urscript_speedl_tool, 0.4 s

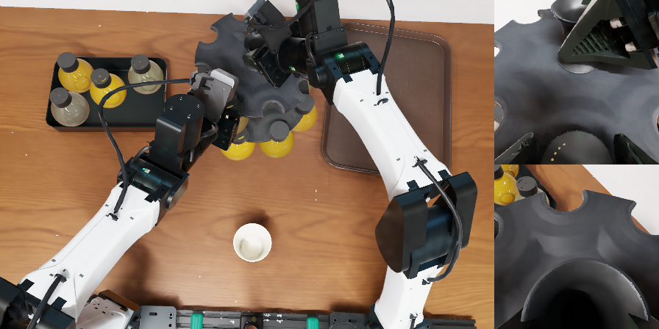R 25 665 456, -61 63 49, 60 -4 80, 38. L -24 667 360, 43 41 81, 88 0 -47, 48. Camera 905, 2 94 33, 100 -2 0

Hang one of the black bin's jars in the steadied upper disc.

speedl(in_tool([0.009, 0.002, -0.003, -0.02, 0.06, -0.02]), a=5) # right
rq_move(166) # right
speedl(in_tool([0.000, 0.003, 0.000, 0.00, -0.01, -0.01]), a=5) # left
rq_move(92) # left
